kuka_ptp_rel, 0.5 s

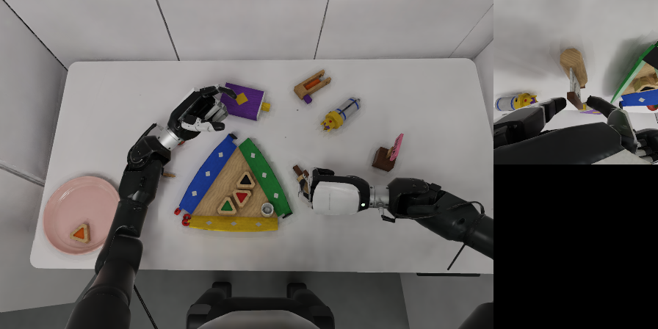R joints -32 -55 69 -3 -96 -4 -40, 371 -140 61, 70 27 -66, -33 94 3, 26, tips -11 129 170, -9 178 168, -14 119 104, -35 126 109, -55 129 107. L joints -31 16 -14 36 -43 -5 -46, 487 52 201, -40 -80 44, 91 -37 15, 57, tips 4 111 177, 2 191 172, 10 120 106, 31 124 110, 49 127 105. Camera 150 -7 849, 32 2 -95, -2 -100 -3

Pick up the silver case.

R: PTP_REL {A1 -3.02, A2 -3.68, A3 -2.53, A4 -4.21, A5 13.06, A6 -5.10, A7 5.98}
R: GRIP(35.1)
R: SET_thumb({thumb_x -0.2, thumb_y -1.3, thumb_z 0.3})
R: SET_index({index_x -0.2, index_y 1.2, index_z 0.2})
L: GRIP(62.8)
